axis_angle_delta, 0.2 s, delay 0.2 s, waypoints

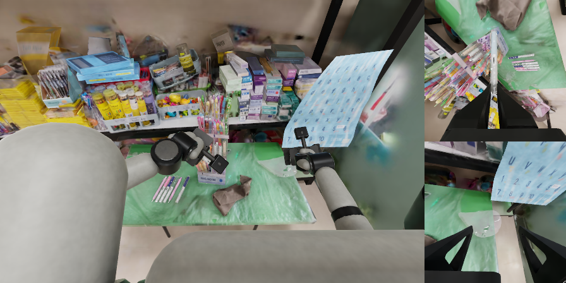R 590 -290 169, 74 -15 -65, 0 -98 22, 89. L 483 120 300, 49 -1 -87, -69 61 -40, 11. Base. Camera 62 61 781, 70 2 -71, 0 -100 -2

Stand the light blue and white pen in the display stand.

right gripper: 8.9
left position: 6.1 -6.8 4.3; rotation: 0.90 -0.31 -0.31 21.3; gripper: 0.6
base: 0.0 0.0 0.0
